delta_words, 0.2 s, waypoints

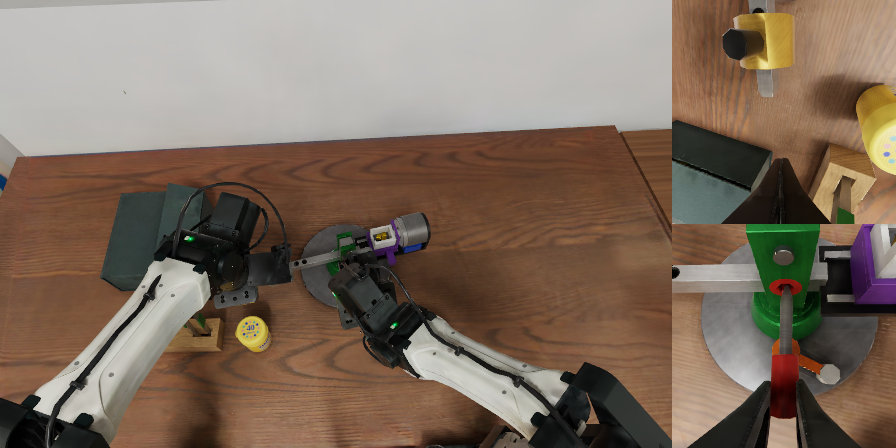R 38 727 256, -15 78 60, 97 0 24, 15. L -176 676 259, -6 96 27, 19 27 -94, 0. Camera 819, -1 88 48, 100 1 0

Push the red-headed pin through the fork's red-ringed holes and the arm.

R left 2 away 4 tipaway 0 close 15
